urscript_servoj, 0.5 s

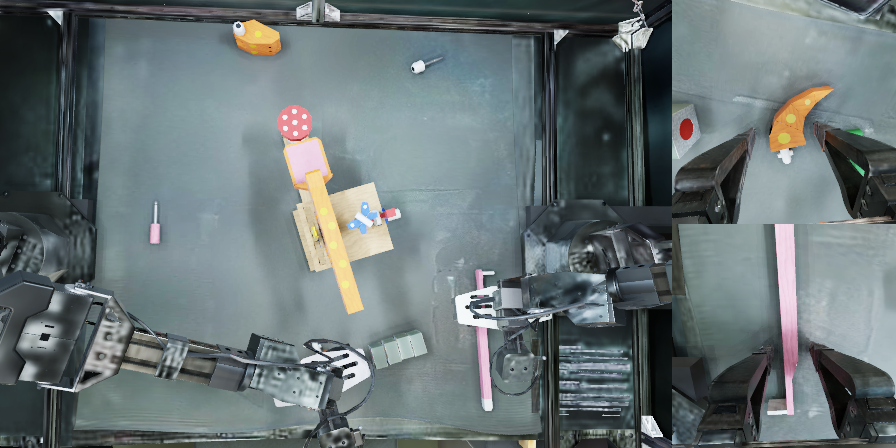R joints 15 -13 64 24 38 -94, -98 -298 16, -25 -2 -97, -4 100 -1, 34. L joints -19 36 -13 -9 59 57, -190 -16 17, -16 -5 -99, -31 95 0, 57. Camera 10 10 846, 5 -6 -100, 1 -100 6
servoj([0.2693, -0.2352, 1.1154, 0.4110, 0.6565, -1.6470]) # right
rq_move(119) # right
servoj([-0.3240, 0.6358, -0.2245, -0.1600, 1.0325, 0.9879]) # left
rq_move(24) # left

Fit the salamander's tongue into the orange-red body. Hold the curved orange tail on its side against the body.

servoj([0.2700, -0.2403, 1.1239, 0.4135, 0.6506, -1.6543]) # right
rq_move(255) # right
servoj([-0.3262, 0.6373, -0.2246, -0.1624, 1.0331, 0.9949]) # left
rq_move(184) # left
